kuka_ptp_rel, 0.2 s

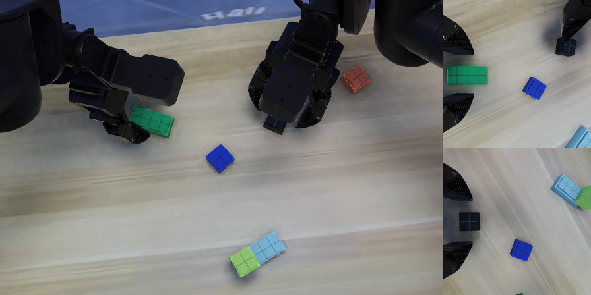R joints -39 -31 63 -66 29 -23 71, 355 -135 56, -25 21 -95, 64 77 0, 56. L joints -71 22 -118 -67 20 5 -43, 400 58 58, -16 -28 -95, -86 51 0, 52. Camera 154 7 972, 18 -5 -98, -25 -97 0

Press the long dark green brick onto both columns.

R: PTP_REL {A1 -0.02, A2 0.10, A3 0.09, A4 0.16, A5 0.07, A6 -0.07, A7 -0.04}
L: PTP_REL {A1 0.09, A2 -0.07, A3 0.00, A4 0.03, A5 -0.01, A6 -0.02, A7 0.04}
L: GRIP(53.0)
